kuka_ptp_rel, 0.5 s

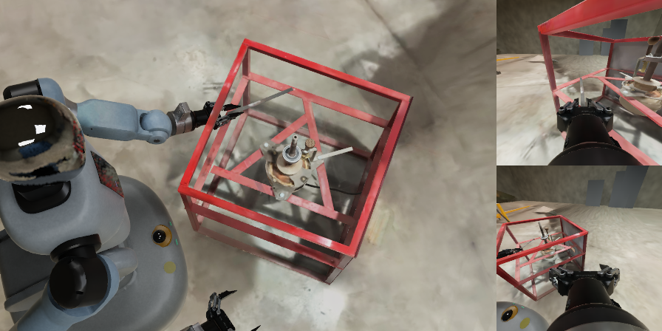R joints -110 77 73 135 17 -32 -39, 303 -340 572, 79 19 -58, 25 -97 1, 104. L joints 68 -63 -8 -81 -30 -8 -18, 508 286 327, 93 4 -38, 4 -100 0, 23. Camera 242 -499 2172, 12 31 -95, 94 -35 0

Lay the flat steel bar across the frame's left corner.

L: PTP_REL {A1 15.35, A2 6.14, A3 -3.47, A4 -19.65, A5 -0.46, A6 2.39, A7 -6.23}
L: GRIP(39.9)
